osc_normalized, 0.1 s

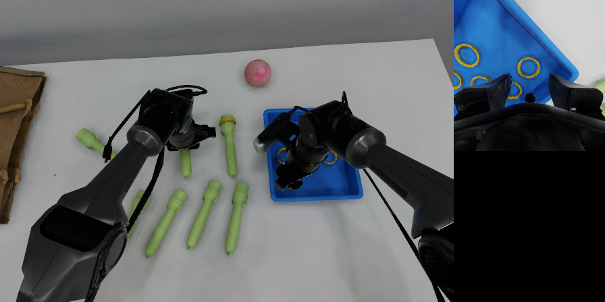R 391 -150 64, 0 1 -100, -66 76 0, 53. L 494 84 20, 15 -1 -99, -2 100 -1, 17. Camera 166 18 747, 38 -4 -92, -8 -100 0

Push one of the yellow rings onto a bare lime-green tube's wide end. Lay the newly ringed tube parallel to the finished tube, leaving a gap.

[-0.008, 0.008, 0.001, 0.009, 0.010, 0.003, -0.04, -0.003, -0.001, -0.001, 0.000, 0.000, 0.000, 1.00]
